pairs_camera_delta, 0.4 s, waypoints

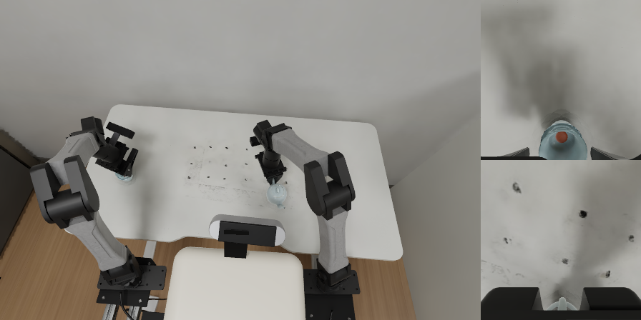R 116 88 983, -1 51 86, 96 -25 16, 8. L -439 42 989, 12 22 97, 91 35 -20, 74. Camera 954, 3 -50 -87

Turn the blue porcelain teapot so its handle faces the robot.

R: position x=-28 y=-1 z=-12 rotation rx=-0.1 ry=-11.0 rz=-19.7 grip=-8 | L: position x=-4 y=-6 z=-35 rotation rx=-0.7 ry=+0.2 rz=-0.1 grip=-1
